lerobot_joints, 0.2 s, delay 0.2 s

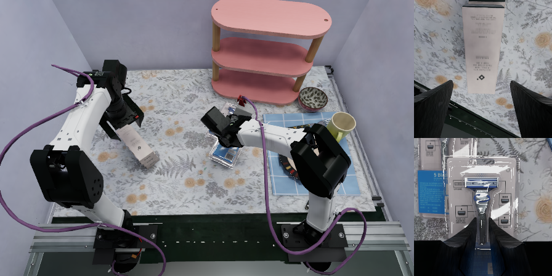R joints 46 110 76 -35 40 67, 347 -62 63, 66 -26 -71, -44 -89 -9, 14. L joints -2 95 89 -73 -12 -43, 312 302 169, 20 19 -96, 67 -74 -1, 74. Camera -128 24 852, 51 1 -86, 0 -100 -2
{"right_j1.pos": 46.5, "right_j2.pos": 110.4, "right_j3.pos": 75.8, "right_j4.pos": -34.6, "right_j5.pos": 40.0, "right_j6.pos": 66.9, "right_grip.pos": 16, "left_j1.pos": -2.3, "left_j2.pos": 94.8, "left_j3.pos": 89.0, "left_j4.pos": -73.4, "left_j5.pos": -11.5, "left_j6.pos": -43.2, "left_grip.pos": 82}

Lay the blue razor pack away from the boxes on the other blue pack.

{"right_j1.pos": 40.6, "right_j2.pos": 123.6, "right_j3.pos": 103.1, "right_j4.pos": -51.8, "right_j5.pos": 37.9, "right_j6.pos": 61.3, "right_grip.pos": 0, "left_j1.pos": -2.3, "left_j2.pos": 94.8, "left_j3.pos": 89.0, "left_j4.pos": -73.4, "left_j5.pos": -11.5, "left_j6.pos": -43.2, "left_grip.pos": 81}
